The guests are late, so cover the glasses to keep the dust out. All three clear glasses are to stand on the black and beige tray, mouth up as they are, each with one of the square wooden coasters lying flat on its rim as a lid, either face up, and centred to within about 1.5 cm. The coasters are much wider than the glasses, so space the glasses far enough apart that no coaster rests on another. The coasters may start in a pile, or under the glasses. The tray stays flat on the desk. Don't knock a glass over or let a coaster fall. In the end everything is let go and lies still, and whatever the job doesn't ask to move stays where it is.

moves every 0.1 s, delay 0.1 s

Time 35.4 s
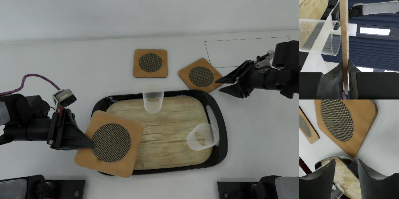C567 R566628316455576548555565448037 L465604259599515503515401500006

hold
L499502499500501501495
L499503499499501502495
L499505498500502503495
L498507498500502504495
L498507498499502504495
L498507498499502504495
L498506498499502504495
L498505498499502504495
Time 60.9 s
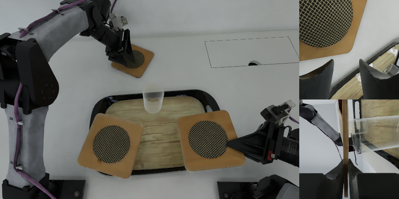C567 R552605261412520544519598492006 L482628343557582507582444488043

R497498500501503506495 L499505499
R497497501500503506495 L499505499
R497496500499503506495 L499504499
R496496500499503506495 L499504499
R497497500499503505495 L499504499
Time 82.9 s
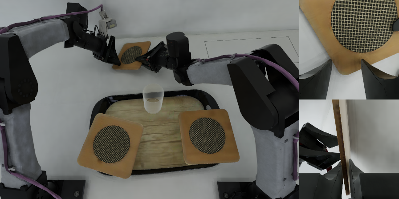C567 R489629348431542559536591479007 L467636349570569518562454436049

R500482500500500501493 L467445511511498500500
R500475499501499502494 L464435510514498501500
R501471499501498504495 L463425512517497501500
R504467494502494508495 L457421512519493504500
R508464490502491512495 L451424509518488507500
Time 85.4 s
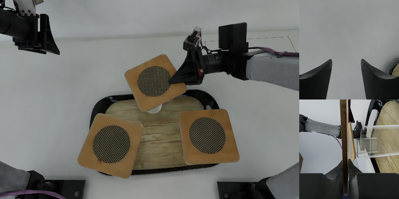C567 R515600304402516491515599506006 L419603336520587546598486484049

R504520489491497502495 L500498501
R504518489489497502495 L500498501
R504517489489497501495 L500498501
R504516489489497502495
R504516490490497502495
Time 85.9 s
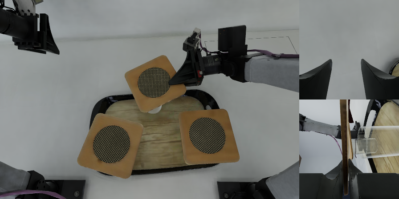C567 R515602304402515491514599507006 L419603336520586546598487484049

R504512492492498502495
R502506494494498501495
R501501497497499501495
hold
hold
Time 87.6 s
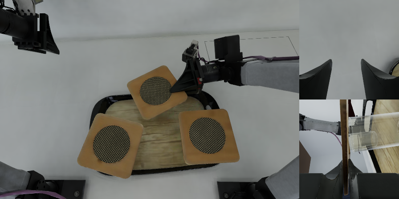C567 R516607300402515488515599496006 L419602336520586547598487484049

R497502502504500499540
R497501503505500499540
R497501502503500499534
R497501502502500499528
R497500502502500499512
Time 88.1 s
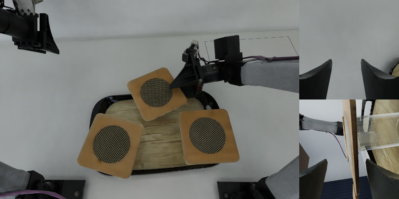C567 R516608300402515488516599498072 L419602336520586547598487484049

R497500501
R498499501
hold
hold
hold
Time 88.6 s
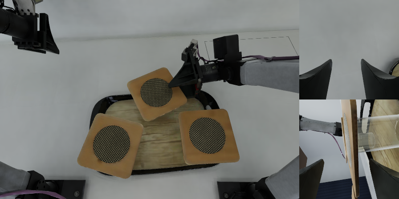C567 R516608301402516489516599500078 L419602336520586547598487484049

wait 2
R502500501
R504500503499501500500
R508500507500503500500
R513500510500505500500
R520501515500507500500
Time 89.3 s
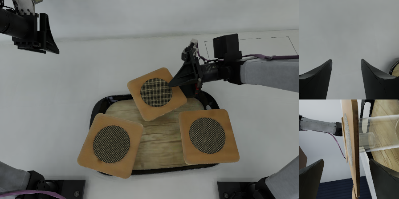C567 R516608301402516489517599500078 L419602336520586547598487484049

R527501519500510500500
R534500523500512500500
R538499524500513500500
R542492524499514500500
R545485524500515500500
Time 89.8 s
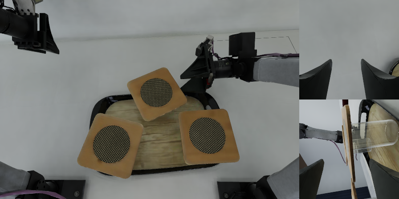C567 R527608308401517502517599497078 L419602336520586547598487484049

R544475522502514500500
R542466520503514500500
R533465515505511500500
R526469511505508500500
R515479505502505500500
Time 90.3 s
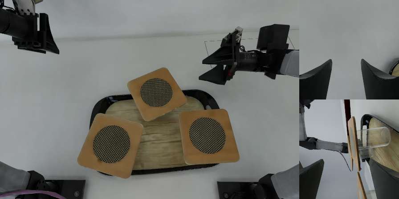C567 R542601317403517518516598493078 L419602336520586547598487484049

R510487503502503500500
R507489501502502500500
R506489501502502500500
R506489501503502500500
R506490501503502500500
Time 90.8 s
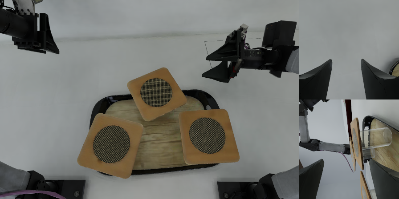C567 R543599317403517520516598492078 L419602336520586547598487484049

R505491500503502500500
R503494500
R501498499
R500502498
R500502498
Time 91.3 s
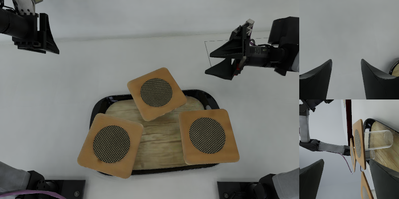C567 R545596318404516522516599496078 L419602336520586547598487484049

R500503498
R500503498
R500503498
R500502499
hold
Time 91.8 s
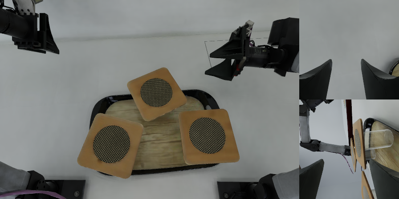C567 R545596318404516522516599494078 L419602336520586547598487484049

hold
hold
hold
hold
hold
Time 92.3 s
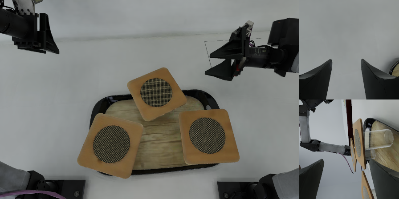C567 R545597318404516522516599494078 L419602336520586547598487484049

hold
hold
hold
hold
hold
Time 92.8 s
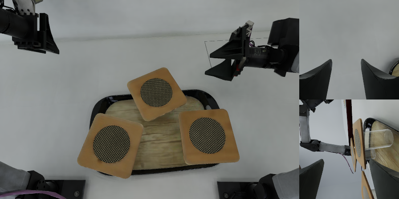C567 R545597318404516522516599494078 L419602336520586547598487484049

hold
hold
hold
hold
hold
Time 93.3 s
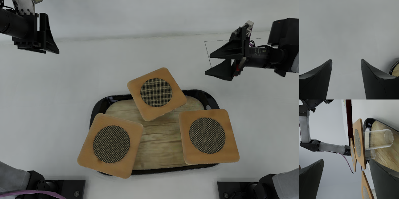C567 R545597318404516522516599494078 L419602336520586547598487484049

done
